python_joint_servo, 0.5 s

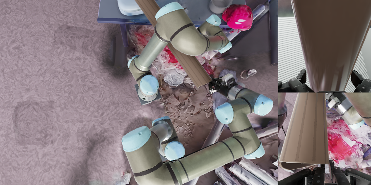R joints -268 -112 114 -89 -53 77, 309 97 791, -6 61 -79, 97 22 10, 11. L joints 99 -66 104 -9 -62 -89, 185 502 800, -82 36 44, 50 8 86, 87. Camera -139 11 1661, 6 17 -98, 94 -34 0
right.servo_j([-4.670, -1.960, 1.991, -1.561, -0.923, 1.350])
right.gripper.move(0.011)
left.servo_j([1.728, -1.147, 1.820, -0.160, -1.074, -1.549])
left.gripper.move(0.087)

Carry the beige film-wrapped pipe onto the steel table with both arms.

right.servo_j([-4.925, -2.176, 2.154, -1.486, -0.906, 1.330])
right.gripper.move(0.000)
left.servo_j([1.512, -1.058, 1.750, -0.147, -1.083, -1.585])
left.gripper.move(0.078)
